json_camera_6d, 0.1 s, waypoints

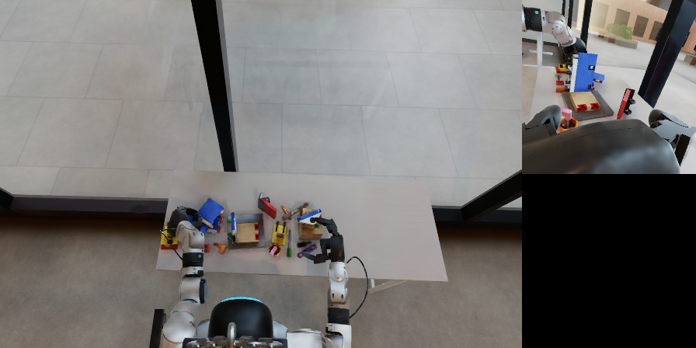R 156 192 989, -90 -34 28, 41 -89 21, 100, tips -25 25 128, -31 139 123, -51 43 53. L -220 149 1093, 55 -8 83, -73 -53 44, 20, tips 19 69 125, 15 91 124, 47 33 51. Camera 1110, 2 -45 -89
{"right": {"position": [0.156, 0.192, 0.989], "rotation": [-0.176, -0.297, -0.938, 0.405, -0.891, 0.206], "gripper": 0.100, "thumb": [-0.025, 0.025, 0.128], "index": [-0.031, 0.139, 0.123], "middle": [-0.051, 0.043, 0.053]}, "left": {"position": [-0.220, 0.149, 1.093], "rotation": [-0.404, 0.845, 0.349, -0.727, -0.528, 0.438], "gripper": 0.020, "thumb": [0.019, 0.069, 0.125], "index": [0.015, 0.091, 0.124], "middle": [0.047, 0.033, 0.051]}}

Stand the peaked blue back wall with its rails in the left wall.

{"right": {"position": [0.142, 0.189, 0.975], "rotation": [-0.191, -0.240, -0.952, 0.402, -0.904, 0.147], "gripper": 0.060, "thumb": [-0.023, 0.041, 0.131], "index": [-0.028, 0.127, 0.125], "middle": [-0.051, 0.043, 0.053]}, "left": {"position": [-0.224, 0.145, 1.082], "rotation": [-0.410, 0.842, 0.351, -0.727, -0.534, 0.433], "gripper": 0.000, "thumb": [0.019, 0.069, 0.125], "index": [0.015, 0.092, 0.124], "middle": [0.047, 0.033, 0.051]}}
